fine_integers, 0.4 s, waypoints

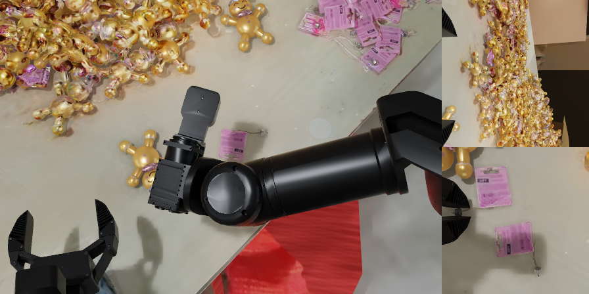R 486 17 18, 24 -16 -96, -56 -83 -1, 10. L 478 223 140, 96 -16 -24, -16 -99 -1, 94. Camera 211 74 920, 33 -11 -94, -33 -94 0
48606,1745,1813,28924,-8962,4350,990,47848,22281,13966,23890,-2012,18769,9440

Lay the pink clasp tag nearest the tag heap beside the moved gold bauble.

48634,1735,1780,28922,-8951,4348,2378,47848,22281,13966,23890,-2012,18769,9440
